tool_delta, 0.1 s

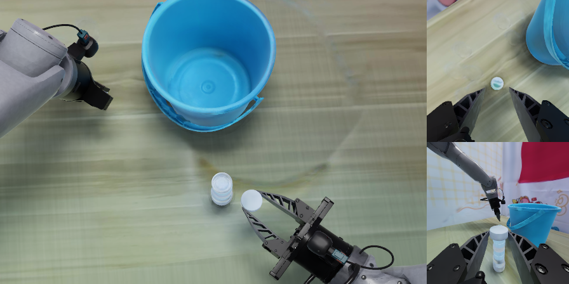R 62 951 162, -79 0 62, 62 0 79, 31. L -212 1035 373, 14 97 21, 83 0 -55, 44. Camera 1097, 0 97 26, 100 0 0

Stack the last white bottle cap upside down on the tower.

R499500499500500500493 L500500500500500500501
